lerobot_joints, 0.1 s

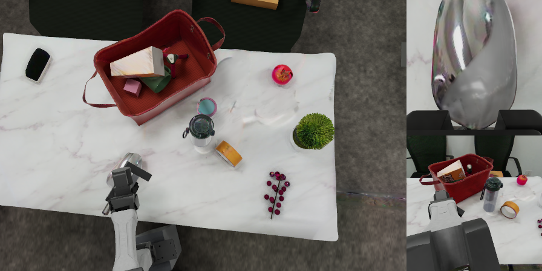R joints -3 71 39 -40 -16 43, 217 64 63, 31 26 -91, -63 -66 -40, 15. Camera 109 -229 1534, 16 -4 -99, -25 -97 0
{"j1.pos": -3.4, "j2.pos": 71.4, "j3.pos": 38.6, "j4.pos": -39.6, "j5.pos": -16.2, "j6.pos": 43.2, "grip.pos": 20}

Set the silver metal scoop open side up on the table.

{"j1.pos": -1.9, "j2.pos": 72.2, "j3.pos": 36.5, "j4.pos": -27.3, "j5.pos": -15.9, "j6.pos": 44.9, "grip.pos": 0}
